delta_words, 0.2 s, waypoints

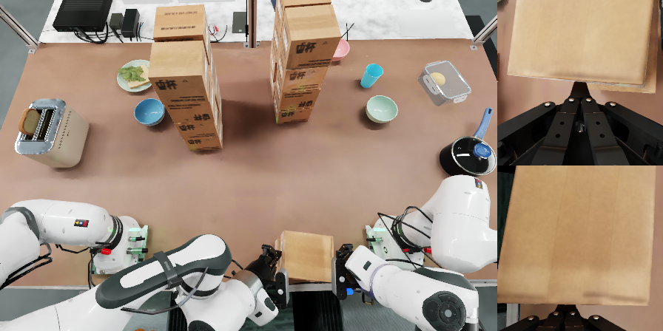R 252 818 2, -22 95 24, -2 -25 97, 0. L 78 823 19, 49 75 44, 4 49 -87, 1. Camera 1025, -1 93 36, 100 1 0

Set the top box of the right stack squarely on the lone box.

R left 12 down 1 near 3 tipleft 4 L right 25 up 8 near 19 cw 1 tipright 3 close 1
